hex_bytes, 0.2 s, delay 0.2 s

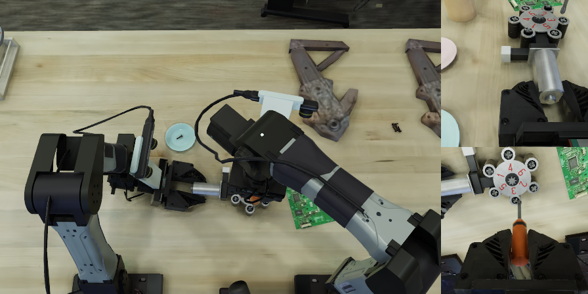R 64 758 195, 3 100 -3, 98 -3 -21, 20. L -56 879 244, 95 30 -8, -9 0 -100, 29. Camera 893, -1 93 38, 100 1 0

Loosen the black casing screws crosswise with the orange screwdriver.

7FD8038087F6804882FFF800800800800800800FFF
